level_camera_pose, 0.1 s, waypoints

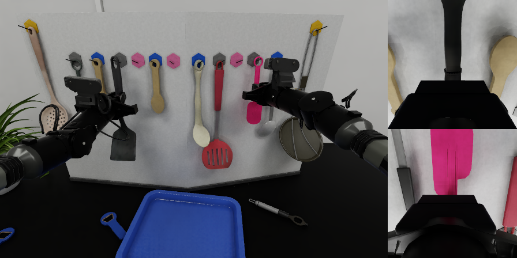R 192 146 587, -21 5 98, -98 -1 -21, 14. L -218 165 557, 13 -15 98, -99 1 14, 20. Camera 549, 0 43 90, 100 0 0
R548537397479505598402499479014 L445541389513485598401501514020

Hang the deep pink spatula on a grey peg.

R547538397478506597402500478000 L445541391512485598401500512000
